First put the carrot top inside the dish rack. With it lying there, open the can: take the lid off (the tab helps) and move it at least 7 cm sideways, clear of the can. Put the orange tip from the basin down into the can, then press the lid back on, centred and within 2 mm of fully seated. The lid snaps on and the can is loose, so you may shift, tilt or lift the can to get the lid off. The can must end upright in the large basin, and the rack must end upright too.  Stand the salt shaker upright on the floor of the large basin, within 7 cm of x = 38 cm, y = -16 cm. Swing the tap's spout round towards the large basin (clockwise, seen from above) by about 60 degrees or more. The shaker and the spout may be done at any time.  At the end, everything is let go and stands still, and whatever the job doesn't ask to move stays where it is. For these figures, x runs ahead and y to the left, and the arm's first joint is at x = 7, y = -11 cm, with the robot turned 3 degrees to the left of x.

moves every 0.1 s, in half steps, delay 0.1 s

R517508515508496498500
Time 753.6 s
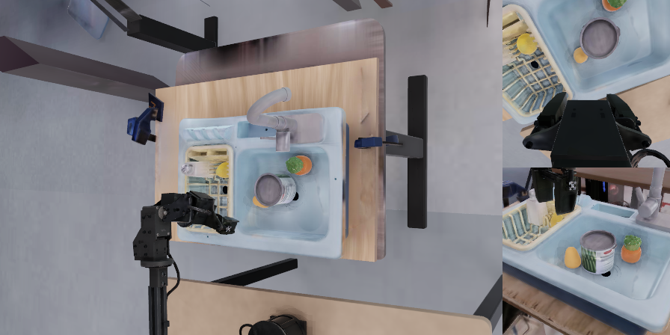C554 R363667233499599487408504538052

R531516530517490499500
R545526538520490498500
R550530542517492499500
R550534542517492499500
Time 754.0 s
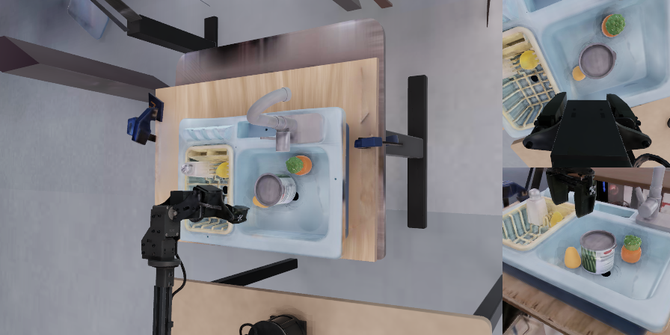C554 R370670240501600502405501530052

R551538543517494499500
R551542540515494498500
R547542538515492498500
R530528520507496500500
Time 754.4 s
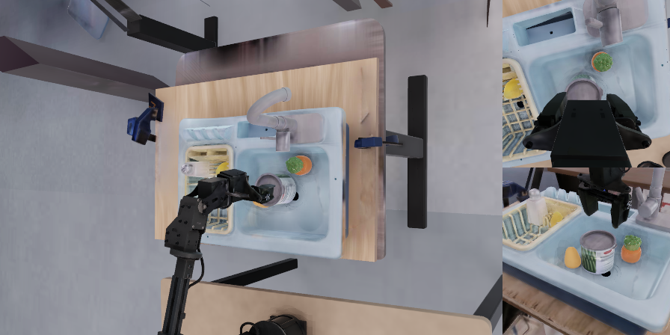C554 R379678250504598517402500522052

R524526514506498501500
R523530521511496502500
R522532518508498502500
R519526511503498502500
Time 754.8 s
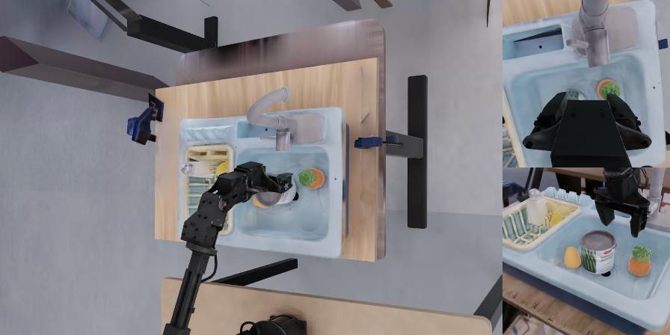C554 R384682253506597524402501518052

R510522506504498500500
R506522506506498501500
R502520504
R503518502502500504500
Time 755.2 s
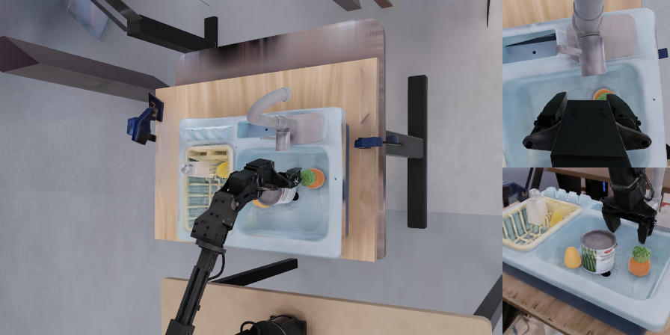C554 R386685255506595529401502516052

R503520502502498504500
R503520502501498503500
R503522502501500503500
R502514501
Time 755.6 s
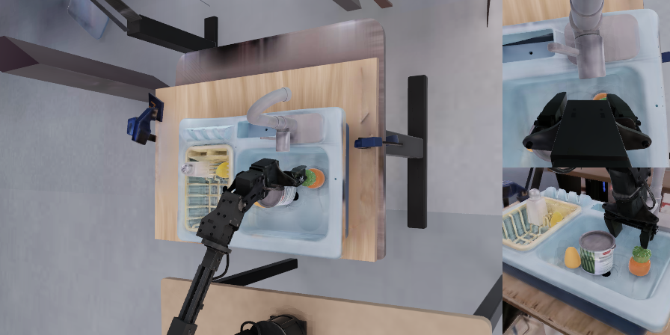C554 R387687256506594533401502513052

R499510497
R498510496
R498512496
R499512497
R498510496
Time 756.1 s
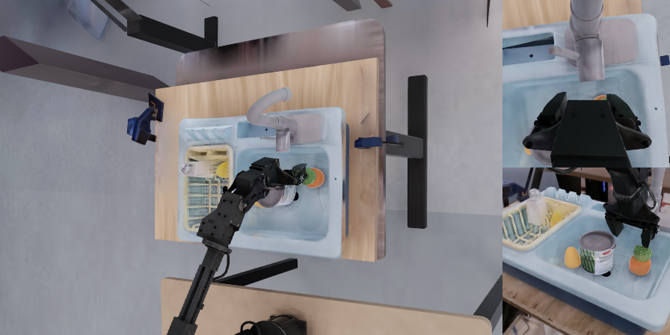C554 R387687257506594534401501513052

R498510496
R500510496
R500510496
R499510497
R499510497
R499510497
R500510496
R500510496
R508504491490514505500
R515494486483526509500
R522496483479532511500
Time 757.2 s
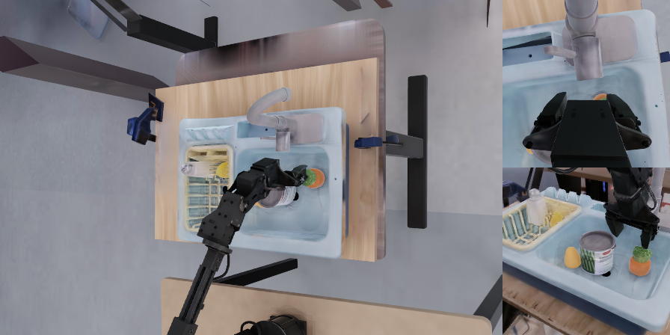C554 R388687255505596528402499521052

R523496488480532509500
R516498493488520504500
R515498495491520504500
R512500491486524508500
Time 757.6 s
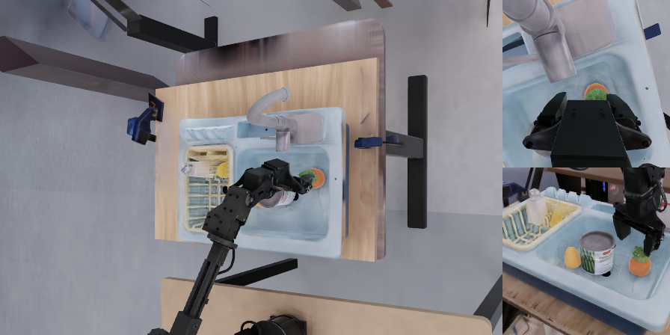C554 R391687253504598517408497538052

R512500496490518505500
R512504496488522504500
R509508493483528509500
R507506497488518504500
